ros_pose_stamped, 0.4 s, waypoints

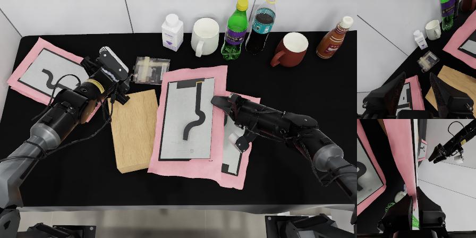R 313 -106 184, 55 74 -38, 5 43 90, 6. L 416 151 182, 75 -27 -60, -60 -66 -45, 58. Camera -11 -3 857, 39 0 -92, -4 -100 -1
right_pose: {position: {x: 0.3133, y: -0.1057, z: 0.1835}, orientation: {x: 0.177, y: 0.812, z: 0.506, w: 0.231}}
right_gripper: {position: 0.0055}
left_pose: {position: {x: 0.4164, y: 0.1507, z: 0.1815}, orientation: {x: -0.799, y: 0.405, z: -0.441, w: 0.056}}
left_gripper: {position: 0.0581}

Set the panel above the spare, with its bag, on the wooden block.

right_pose: {position: {x: 0.3347, y: -0.0128, z: 0.1756}, orientation: {x: 0.124, y: 0.822, z: 0.523, w: 0.190}}
right_gripper: {position: 0.0000}
left_pose: {position: {x: 0.4020, y: 0.2261, z: 0.1913}, orientation: {x: -0.613, y: 0.572, z: -0.479, w: 0.258}}
left_gripper: {position: 0.0415}
